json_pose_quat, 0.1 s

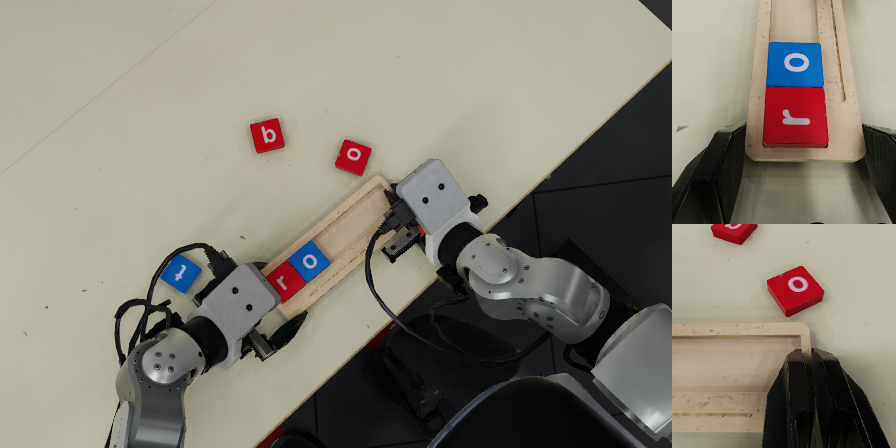R 254 -157 16, 83 -4 -55, -5 -100 -1, 6. L 261 4 12, -4 -78 -62, -100 5 -1, 62. Camera 139 37 845, 16 -15 -98, -69 -73 0
{"right": {"position": [0.254, -0.157, 0.016], "rotation": [0.008, 0.881, -0.024, 0.472], "gripper": 0.006}, "left": {"position": [0.261, 0.004, 0.012], "rotation": [0.313, 0.619, -0.655, 0.302], "gripper": 0.062}}

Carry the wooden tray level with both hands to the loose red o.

{"right": {"position": [0.250, -0.153, 0.011], "rotation": [0.008, 0.886, -0.023, 0.464], "gripper": 0.000}, "left": {"position": [0.259, 0.007, 0.008], "rotation": [0.316, 0.620, -0.654, 0.295], "gripper": 0.021}}
